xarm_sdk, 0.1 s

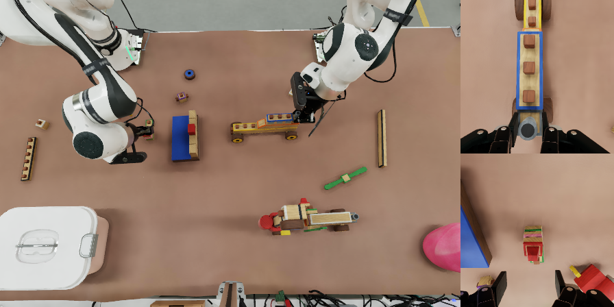R 420 -335 109, -54 -3 -84, 7 -100 -1, 63. L 384 262 131, 2 -26 -96, -100 -4 -1, 31. Camera 830 28 933, -35 -2 -94, 0 100 -2
right.set_servo_cartesian([420.4, -335.5, 109.4, -179.2, 32.5, 4.4])
right.set_gripper_position(601)
left.set_servo_cartesian([384.0, 262.5, 131.4, -179.6, -15.4, -88.0])
left.set_gripper_position(293)

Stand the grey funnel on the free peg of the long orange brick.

right.set_servo_cartesian([420.4, -335.4, 109.5, -179.2, 32.5, 4.4])
right.set_gripper_position(608)
left.set_servo_cartesian([379.4, 266.1, 120.7, -180.4, -14.3, -87.9])
left.set_gripper_position(0)
